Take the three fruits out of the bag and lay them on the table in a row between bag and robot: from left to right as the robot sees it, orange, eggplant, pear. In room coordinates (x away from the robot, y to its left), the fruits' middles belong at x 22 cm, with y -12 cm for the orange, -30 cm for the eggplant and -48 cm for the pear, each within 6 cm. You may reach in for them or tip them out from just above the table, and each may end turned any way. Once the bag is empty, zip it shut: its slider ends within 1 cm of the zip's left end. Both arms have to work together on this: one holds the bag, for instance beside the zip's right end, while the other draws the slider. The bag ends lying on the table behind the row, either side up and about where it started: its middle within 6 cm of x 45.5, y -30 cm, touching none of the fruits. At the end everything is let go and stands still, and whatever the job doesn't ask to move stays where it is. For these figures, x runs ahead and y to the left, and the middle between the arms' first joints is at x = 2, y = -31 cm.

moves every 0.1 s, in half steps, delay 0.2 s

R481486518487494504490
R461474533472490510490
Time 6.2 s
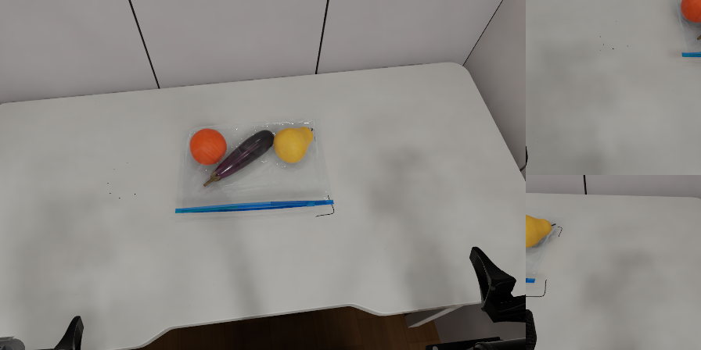C560 R580617293488545589599497515100 L430623269493556582600502508100

R447462551466486516484
R442460559465484518489
R458472545474488513495
R461480551476490511489
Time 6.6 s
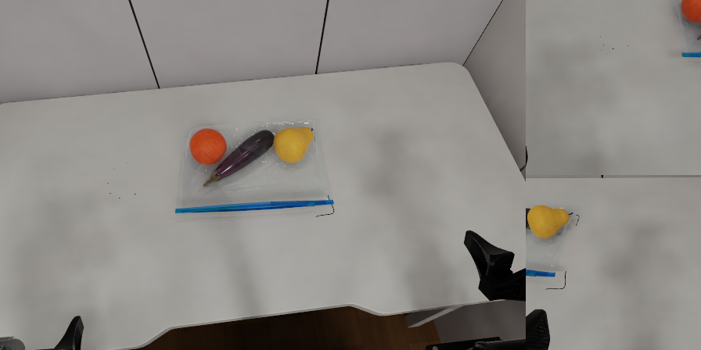C560 R573613299479558579598506521080 L430623269493556582600502508100

R460484559474490513489
R460486557476490513494
R459488563476490515488
R460494569476492515489
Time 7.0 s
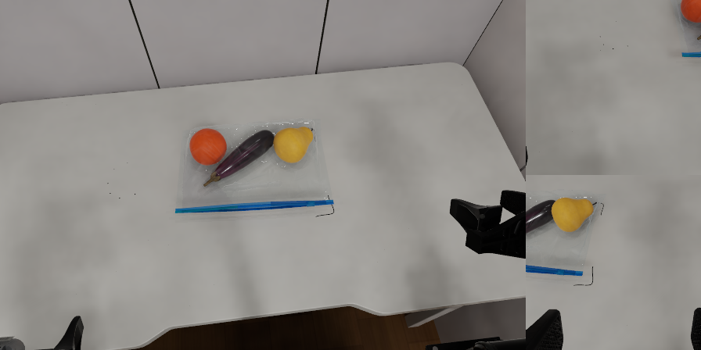C560 R567610308471567568596516524069 L430623269493556582600502508100

R462498570476492515495
R464504574476494515489
R463508578476494517489
R465512580476494517494
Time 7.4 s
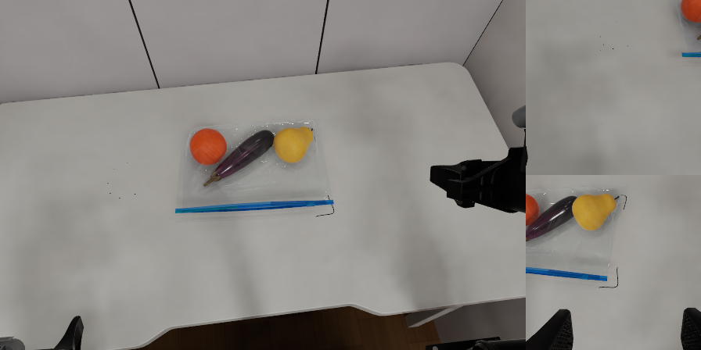C560 R561610319463573557593528524053 L430623269493556582600502508100

R467520580478494517489
R467524578478496517490
R469530579478496517495
R471530577479498517491
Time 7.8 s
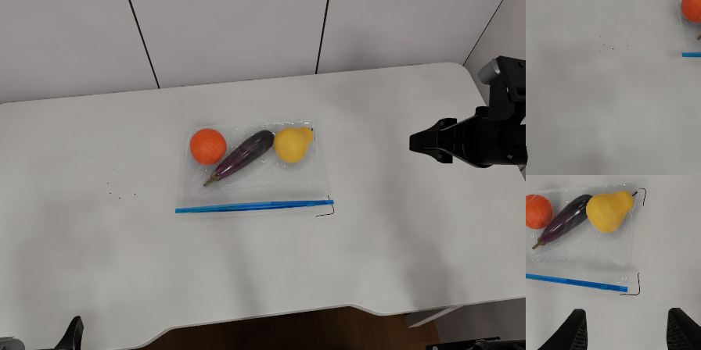C560 R555614332455577545589540521039 L430623269493556582600502508100

R474536575479498517491
R476540573479498517495
R478546572481498518500
R478550570481500518500
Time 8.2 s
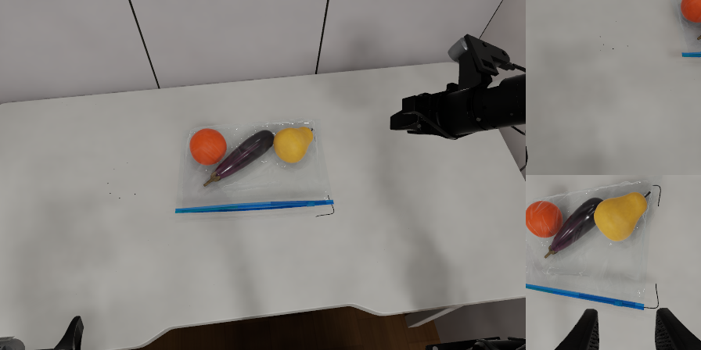C560 R551620345448578535585550516030 L430623269493556582600502508100

R479550568481500518500
R481554566484500516500
R483556562484500516500
R484560558484500516500
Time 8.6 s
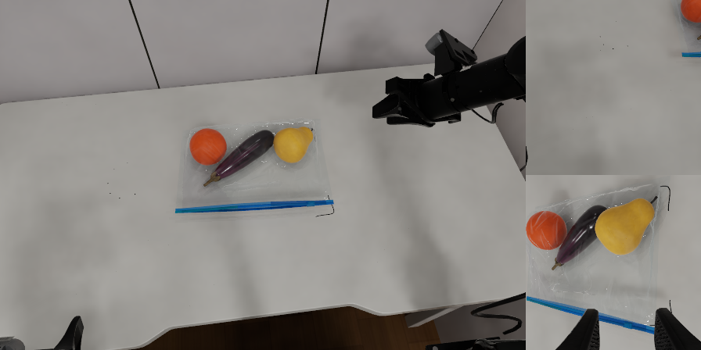C560 R548629356442576528581559509029 L430623269493556582600502508100

R484562556484502516500
R487564555486504516500
R487566553486504516500
R489570551488504516500
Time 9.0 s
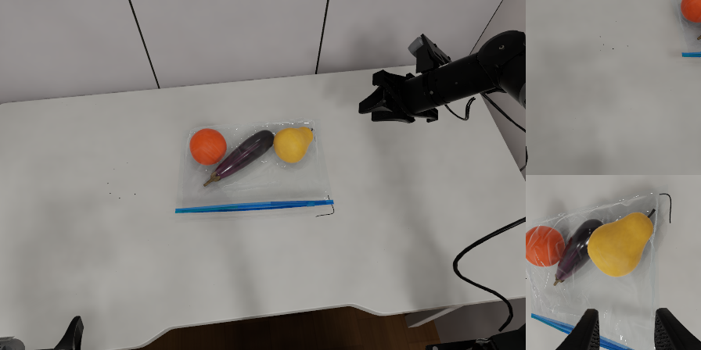C560 R545641366436574522576565501029 L430623269493556582600502508100

R492572547488504516500
R492568543488504515500
R496546532492502511500
R497536526495502509500
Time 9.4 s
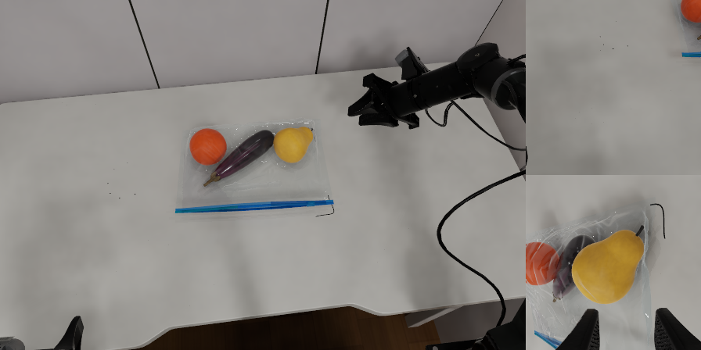C560 R544653373431570517570571492029 L430623269493556582600502508100

R497532520495502509500
R496532518495502509500
R496530514495502507500
R496522512497500508500
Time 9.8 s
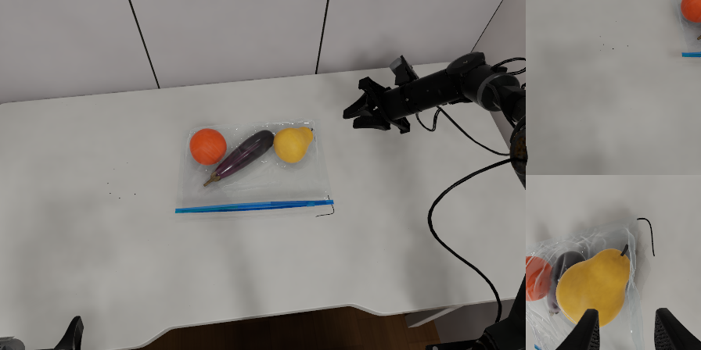C560 R543660376429569516567573488029 L430623269493556582600502508100

R498516512499500506500
R498514512499500506500
R499514510
R501514510497500506500
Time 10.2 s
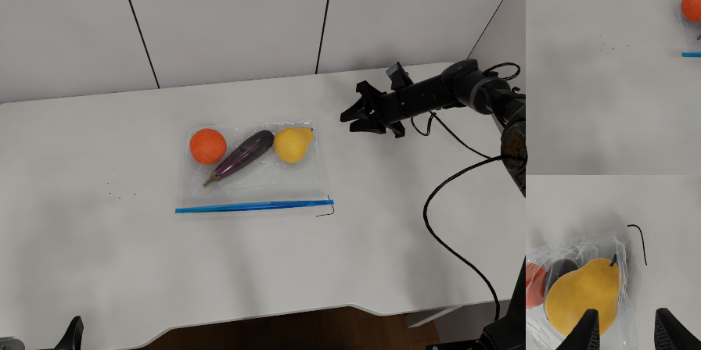C560 R543664378428567516566574486029 L430623269493556582600502508100

R499514508
R499508506
hold
hold
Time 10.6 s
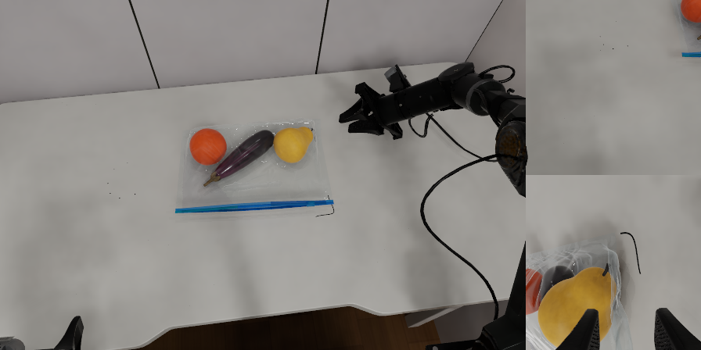C560 R543667379427567515565574484029 L430623269493556582600502508100

R500496502
hold
hold
hold
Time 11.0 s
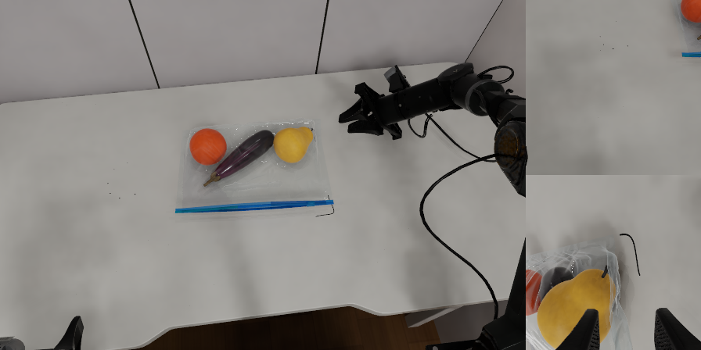C560 R543667379427566515565575484029 L430623269493556582600502508100

hold
hold
hold
hold
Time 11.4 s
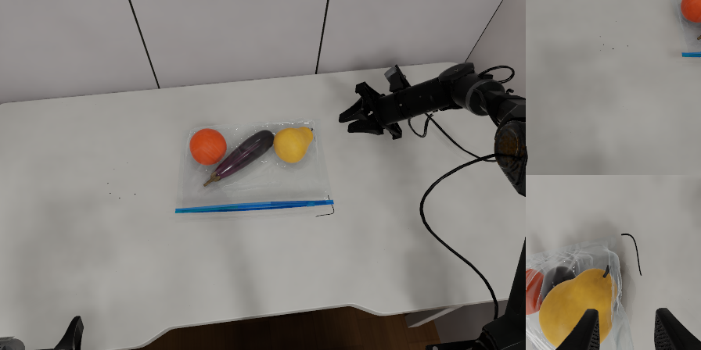C560 R543667379426566515564575485029 L430623269493556582600502508100

R486520498
R470538498
R460548501500500500495
R454550500498500500495
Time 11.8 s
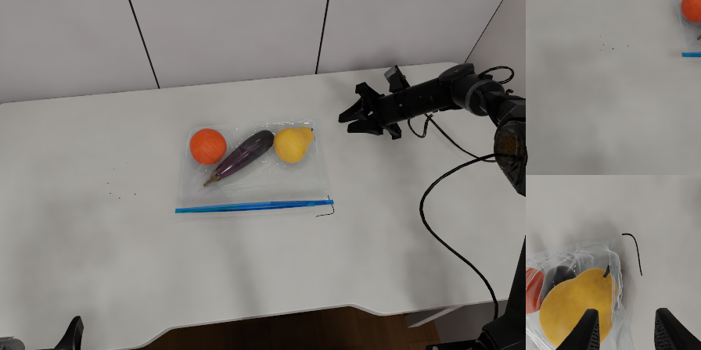C560 R542668380426565515563576485029 L430623269493556582600502508100

R464538497
R468524500
R469514506
R471510508
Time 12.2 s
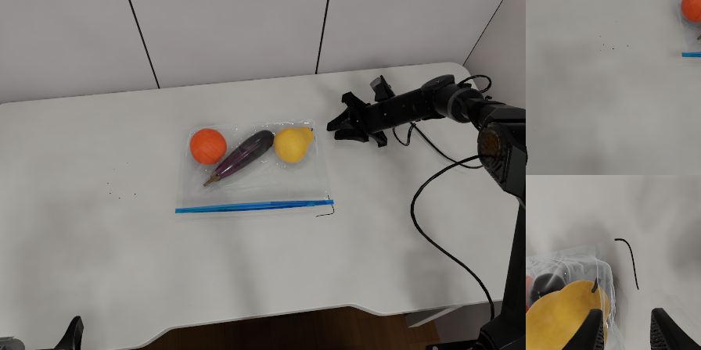C560 R536675379425565514563576484025 L430623269493556582600502508100

R473508506500502498495
R475506507500502498495
R477506507
R481504506
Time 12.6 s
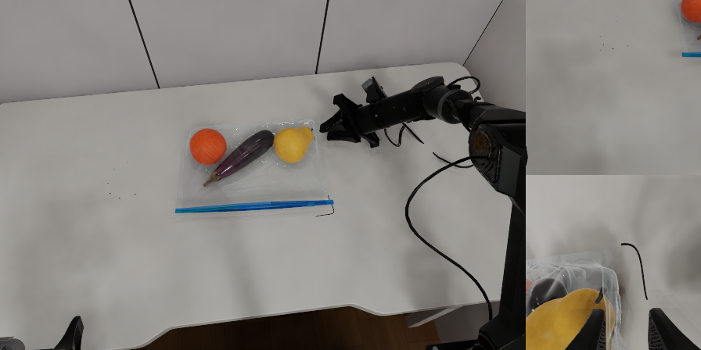C560 R532676380425565514563576485021 L430623269493556582600502508100

R481502506500504498493
R481502506500504498493
R481502506
R486504502
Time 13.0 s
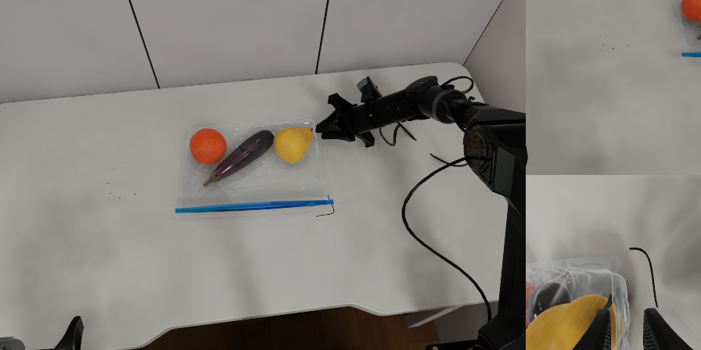C560 R530676381425565514563576485014 L430623269493556582600502508100

R490504501
R492504501
R494504501
R494504501
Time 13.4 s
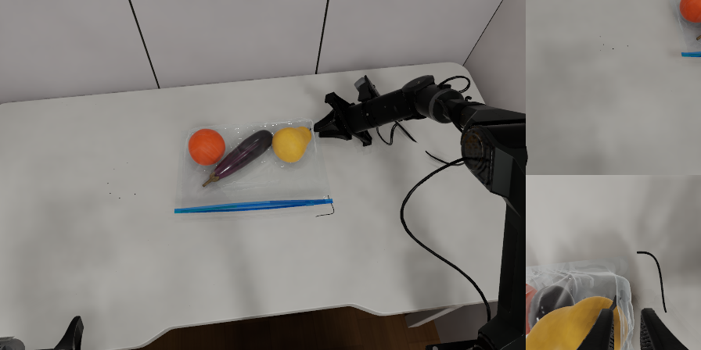C560 R529676381426565515563576485014 L430623269493556582600502508100

R494504501
R494504501
R494504499
R494504499
R494504499
R494504499
R494504499
R494504499
R496504499
R498504500
R498504498
R500502498500500500487
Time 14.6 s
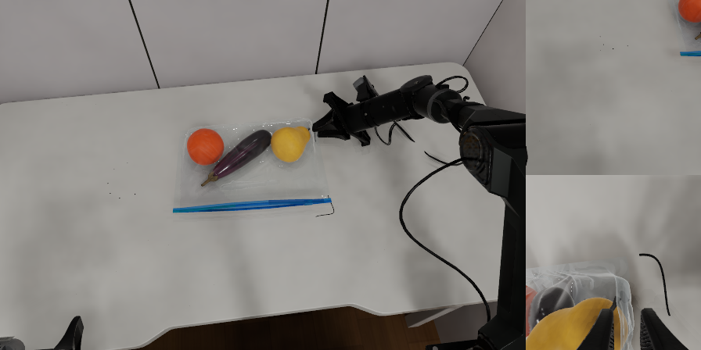C560 R528676381426565515563576484014 L430623269493556582600502508100

R500502498500500500487
R504506499498498498493
R504506497498498498493
R504506499498498498494
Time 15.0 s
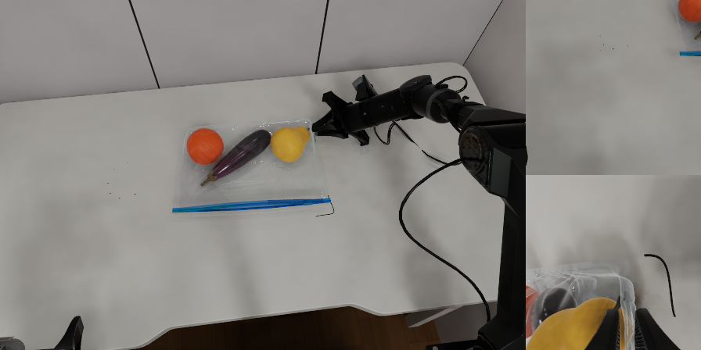C560 R528675382426565516563576484008 L430623269493556582600502508100

R504506497
R504506497
R504506497
R504506497
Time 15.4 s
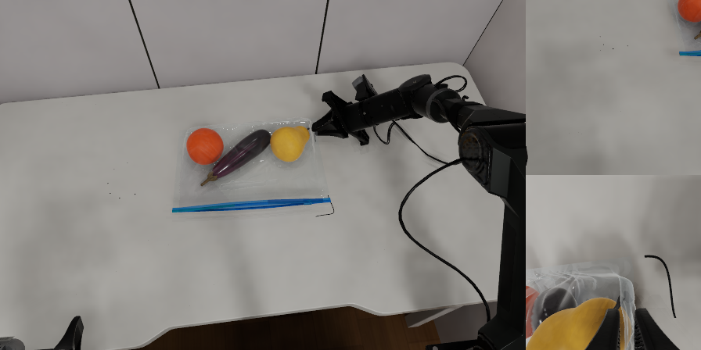C560 R528675382426565516563576484007 L430623269493556582600502508100

R504506497
R504506497
R504506497
R504506497
R504506497
R503504496
R503504496
R503504496
R503504496
R496488497510496501494
R490472499520492501494
R486460496528490502494
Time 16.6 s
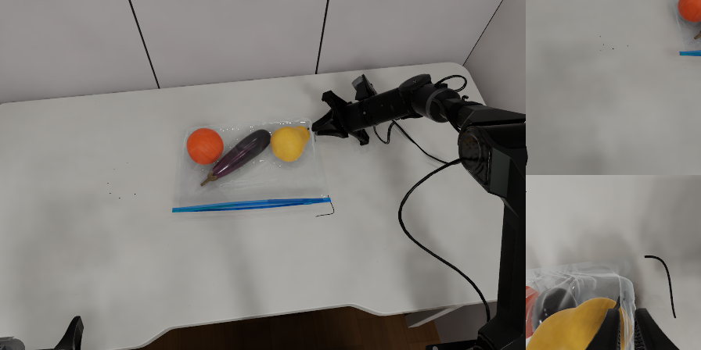C560 R528675382426565515563576484007 L430623269493556582600502508100

R482448500534488503494
R476442501536488505494
R472436500538486505494
R472436498535488507494
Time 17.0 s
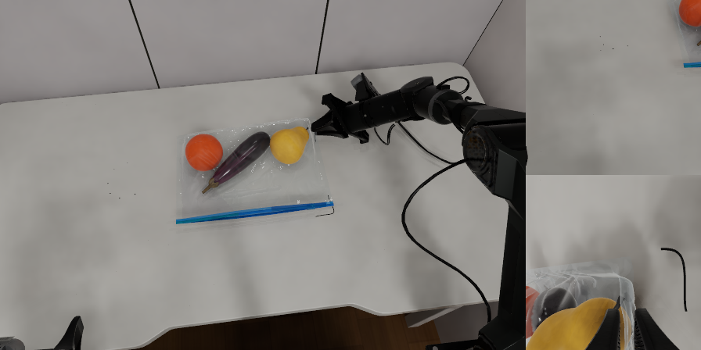C560 R526672380424563518564577498007 L430623269493556582600502508100

R472432496535488509494
R472430496533488511494
R470428496533490512494
R469426494532490514494
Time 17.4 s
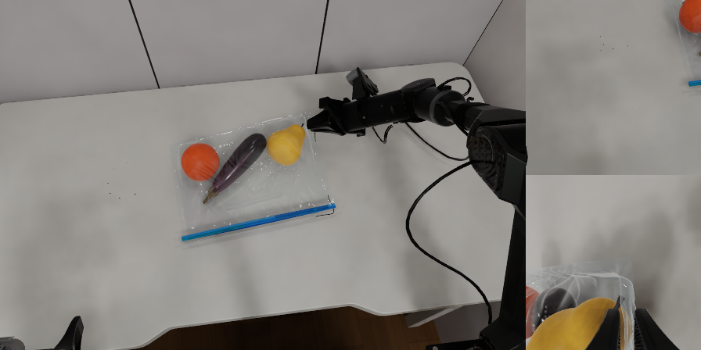C560 R523667378422559521562576518007 L430623269493556582600502508100

R467424489530488516494
R467422488530488516494
R468420486530488518494
R468420482530486518494
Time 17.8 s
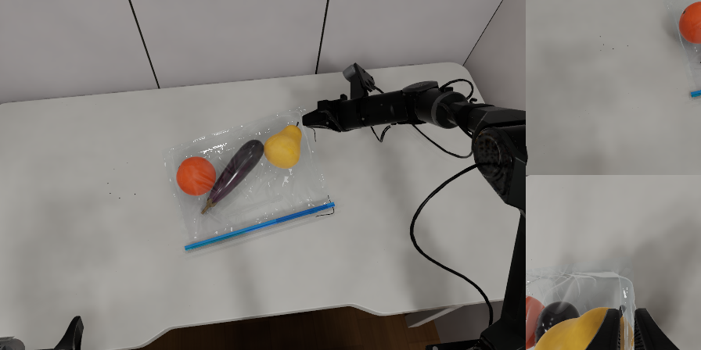C560 R520661377418552524557574534007 L430623269493556582600502508100

R468422482530486518494
R470422480530486520494
R473424478530486520494
R475426474529488522494
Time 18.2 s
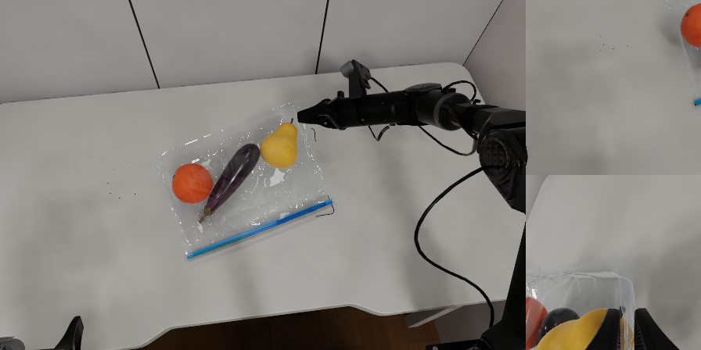C560 R517654374414544523550571550007 L430623269493556582600502508100

R477426475529488522494
R481428473529488522494
R483428474529488522494
R486430472529488522494
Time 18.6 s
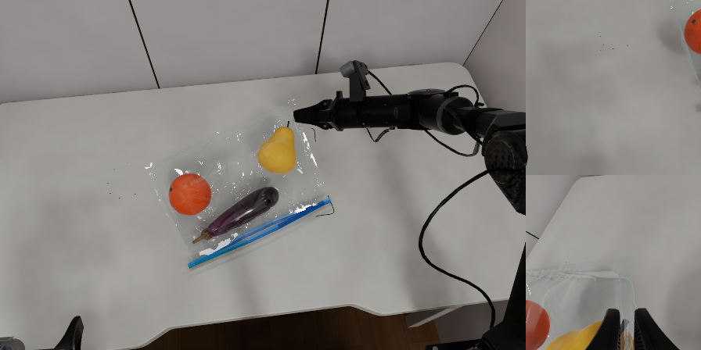C560 R514648370409535522541566563007 L430623269493556582600502508100

R488430472529488522494
R490440483520492519494
R495450491512498514494
R498460500505502511494
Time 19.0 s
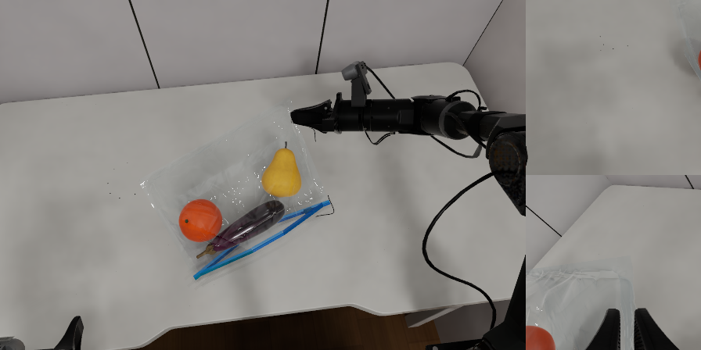C560 R513643365405526518530559575007 L430623269493556582600502508100

R498464502503502510494
R498464502503502510494
R498464502503502510494
R499458510503504508494
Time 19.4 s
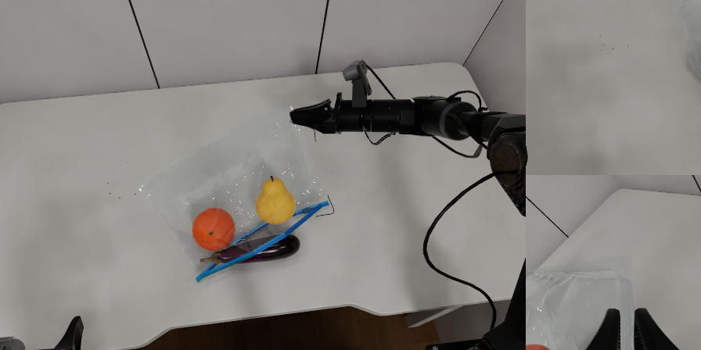C560 R512642365405524518529559576007 L430623269493556582600502508100

R498450516503504508494
R497442522503506508494
R497438526503506508494
R497436526503506506494
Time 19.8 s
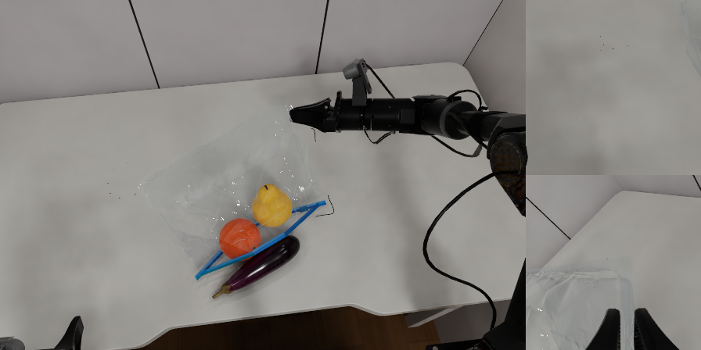C560 R512641366404523518529559575007 L430623269493556582600502508100

R498438526503506504494
R497430524503508504494
R495420525501508504494
R493414525500510502494
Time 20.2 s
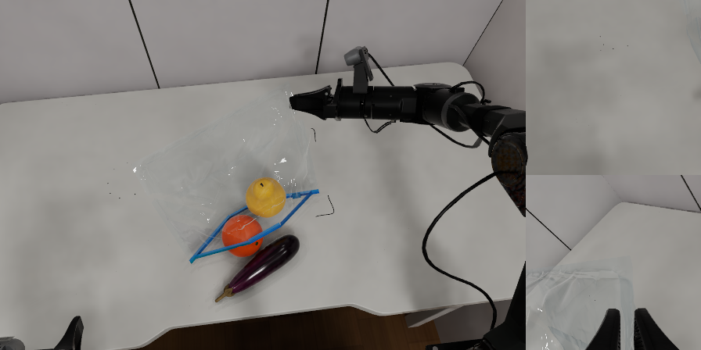C560 R512635370405523520530560574007 L430623269493556582600502508100

R491408525500508502494
R489408523500508502494
R489408521499508504494
R492428513499508504494
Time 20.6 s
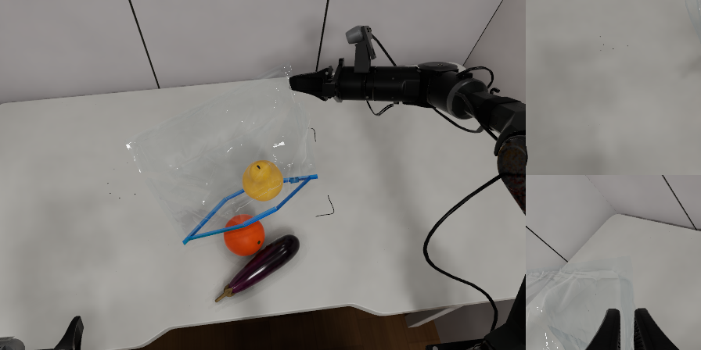C560 R511626374406524524534560572007 L430623269493556582600502508100

R495448505501506504494
R496462501503504504494
R496466501503502504494
R496466499503502506494
